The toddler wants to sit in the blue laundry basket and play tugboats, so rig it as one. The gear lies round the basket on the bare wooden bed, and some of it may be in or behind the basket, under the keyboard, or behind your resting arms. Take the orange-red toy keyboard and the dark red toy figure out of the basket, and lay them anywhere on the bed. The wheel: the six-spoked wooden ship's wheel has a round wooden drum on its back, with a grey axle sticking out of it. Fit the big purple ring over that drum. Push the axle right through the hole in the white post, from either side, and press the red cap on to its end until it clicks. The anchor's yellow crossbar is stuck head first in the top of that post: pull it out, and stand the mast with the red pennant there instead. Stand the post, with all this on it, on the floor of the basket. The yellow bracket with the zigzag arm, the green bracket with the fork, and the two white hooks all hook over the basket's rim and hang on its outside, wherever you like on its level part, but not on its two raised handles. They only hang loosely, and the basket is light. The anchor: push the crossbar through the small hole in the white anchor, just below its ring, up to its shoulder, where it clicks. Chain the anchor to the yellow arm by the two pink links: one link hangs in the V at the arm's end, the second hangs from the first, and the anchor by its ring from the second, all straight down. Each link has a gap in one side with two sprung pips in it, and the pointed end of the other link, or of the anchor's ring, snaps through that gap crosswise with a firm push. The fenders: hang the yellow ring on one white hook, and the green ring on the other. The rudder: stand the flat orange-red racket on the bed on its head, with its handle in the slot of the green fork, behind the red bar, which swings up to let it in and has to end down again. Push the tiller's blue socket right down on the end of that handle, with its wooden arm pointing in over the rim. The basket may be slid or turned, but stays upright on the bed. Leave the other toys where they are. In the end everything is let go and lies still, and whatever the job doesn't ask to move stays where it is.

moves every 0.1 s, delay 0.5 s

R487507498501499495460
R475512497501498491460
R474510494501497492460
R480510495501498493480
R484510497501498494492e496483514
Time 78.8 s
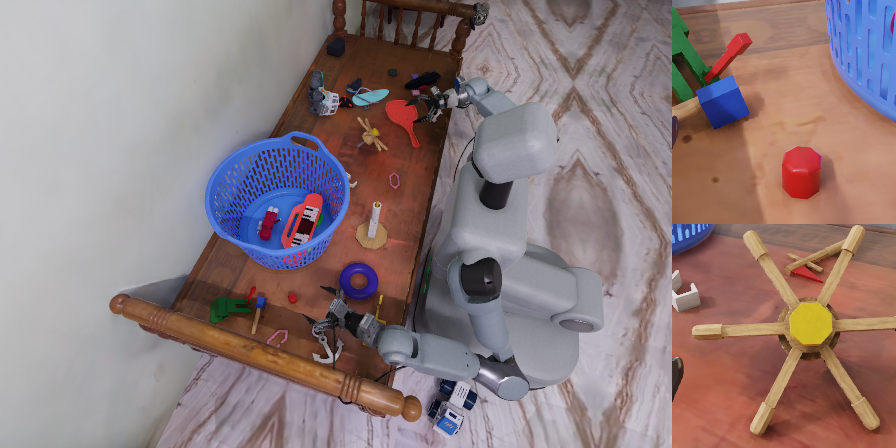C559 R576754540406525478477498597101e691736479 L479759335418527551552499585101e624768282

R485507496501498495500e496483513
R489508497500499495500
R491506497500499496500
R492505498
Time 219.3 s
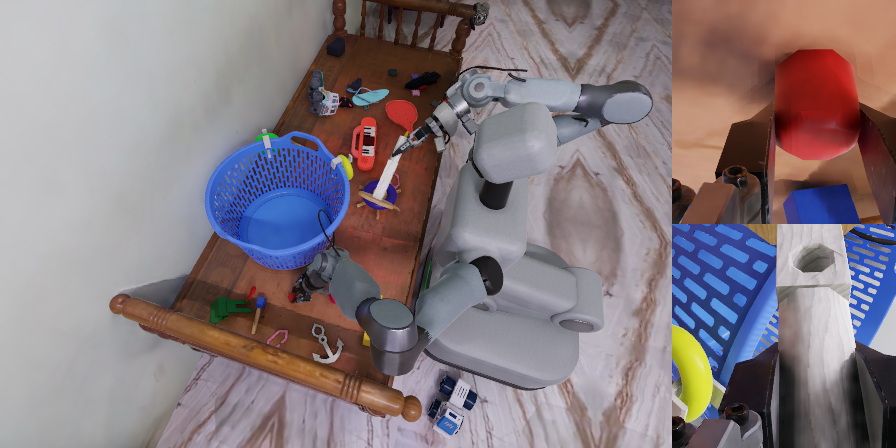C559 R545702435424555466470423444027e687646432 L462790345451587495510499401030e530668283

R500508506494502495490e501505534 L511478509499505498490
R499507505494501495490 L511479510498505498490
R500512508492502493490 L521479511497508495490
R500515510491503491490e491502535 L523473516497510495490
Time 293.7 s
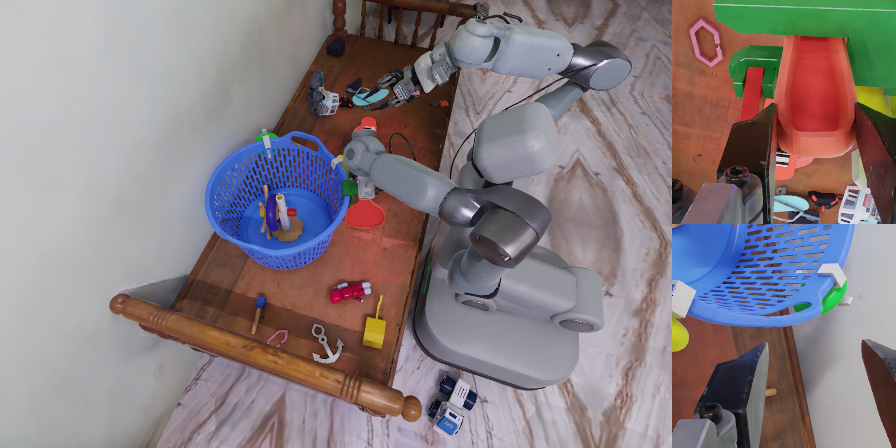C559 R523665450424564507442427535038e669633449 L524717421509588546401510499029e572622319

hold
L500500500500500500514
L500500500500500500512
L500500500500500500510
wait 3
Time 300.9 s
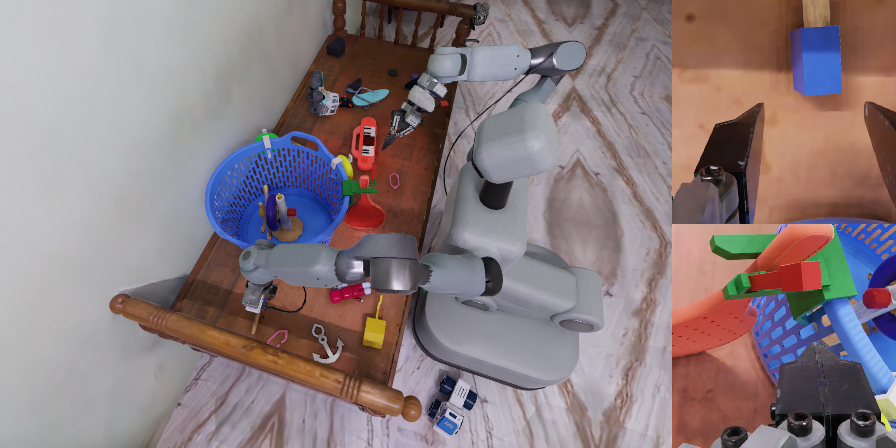C559 R537704442443566450419446522000e669656489 L440769339483599503403483520039e528648315

hold
hold
hold
hold
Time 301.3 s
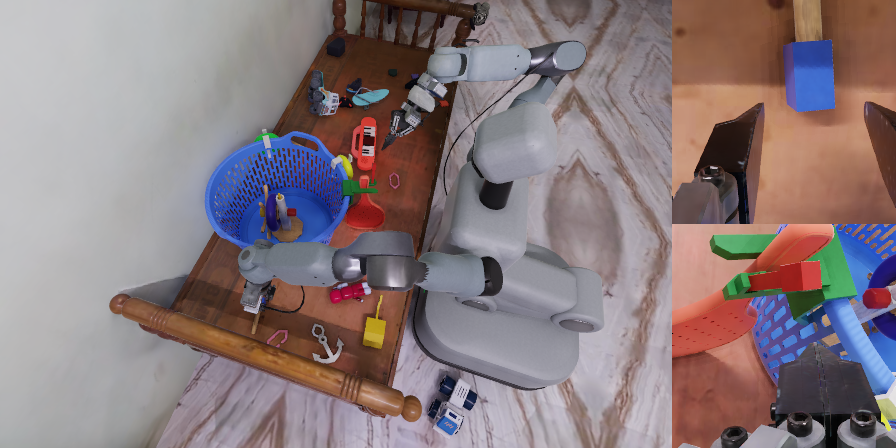C559 R537704442443566450419446522000e669656489 L439770338483599501403483520039e527649316

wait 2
R499502499
R497504497
R496505496
R496505497
R496505497
R496505497
R497505497
R496505497
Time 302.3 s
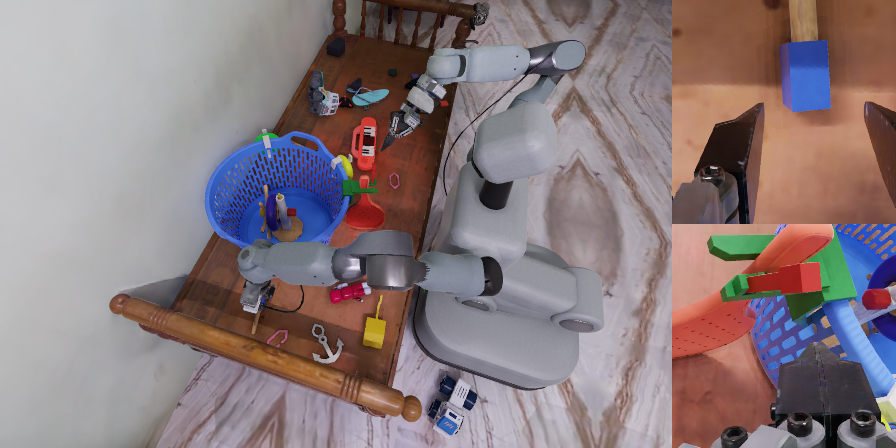C559 R536705441443566450419446522000e668656489 L439770338483598501403483520039e527649316

R496506497
R496506497
R496505497
R496505497
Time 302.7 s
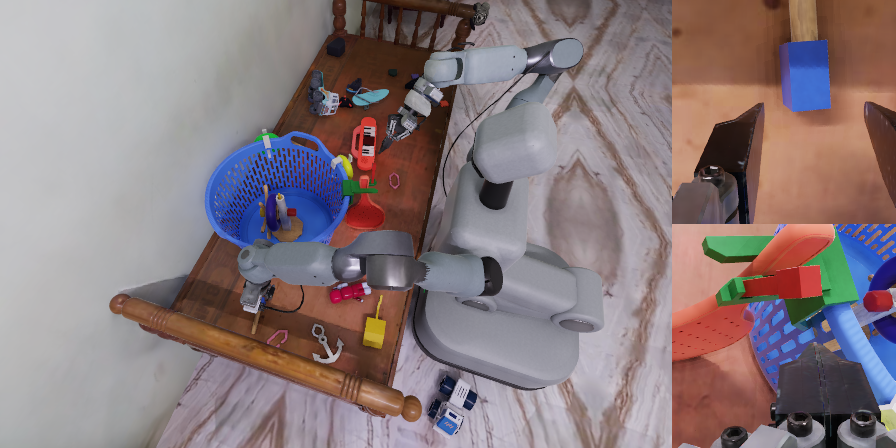C559 R534706439443566450419446522000e666655490 L439770338483598501403483520039e527649316

R496506497
R497505497
R497504496
R497504496
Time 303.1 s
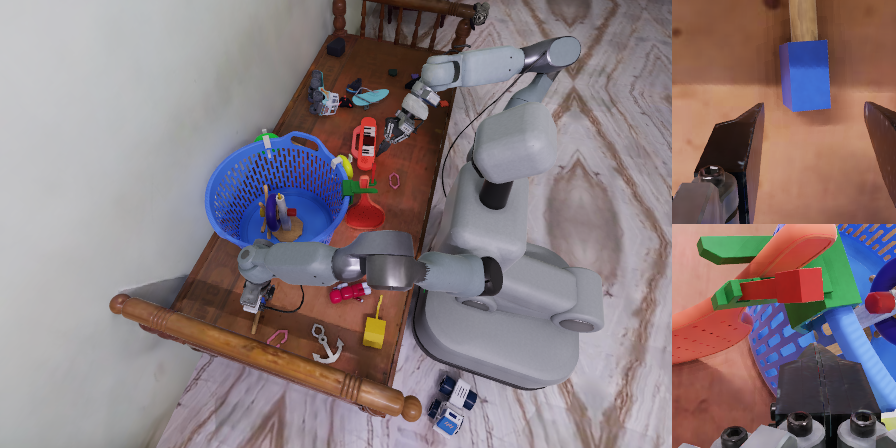C559 R532709438443565450419446522000e664654490 L439770338483598501403483520039e527649316

R497505495
R496505495
R496505495
R497504496
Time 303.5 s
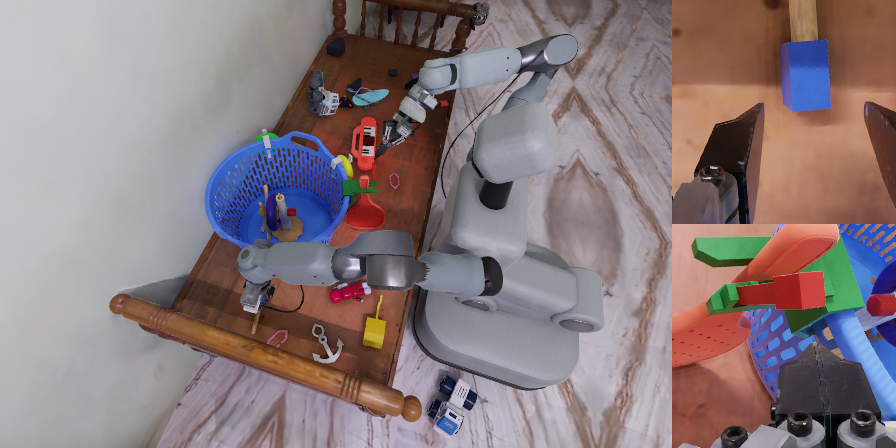C559 R530710437443565450419446522000e662653491 L439770338483598501403483520039e527649316

R498503497
R499501496
R500499494
R501498494
